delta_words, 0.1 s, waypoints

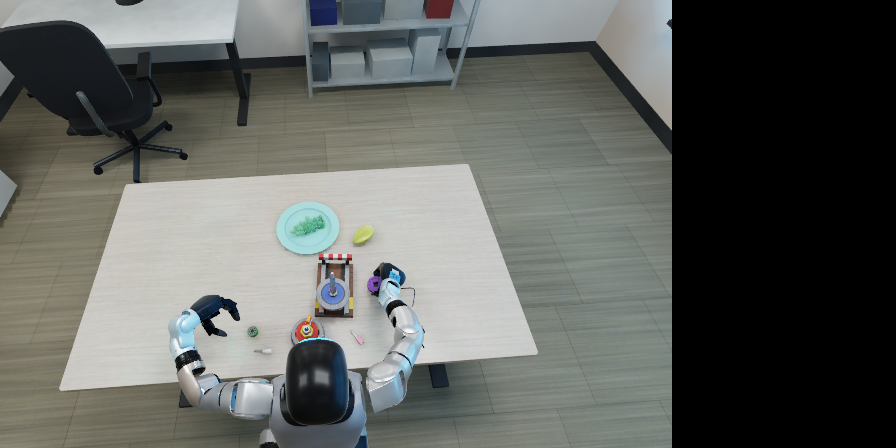R 122 1183 553, -74 66 12, 21 6 98, 61, tips -57 46 113, -56 118 120, -62 49 36. L -324 1072 371, 50 81 -32, 51 3 86, 42, tips 4 55 125, 4 107 131, 42 42 54. Camera 1215, -1 83 56, 100 1 0

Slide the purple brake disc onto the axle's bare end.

R left 2 up 21 near 1 tipleft 1 close 15i500500500 L right 0 tipaway 0 open 6t500500500i500500500m500500500
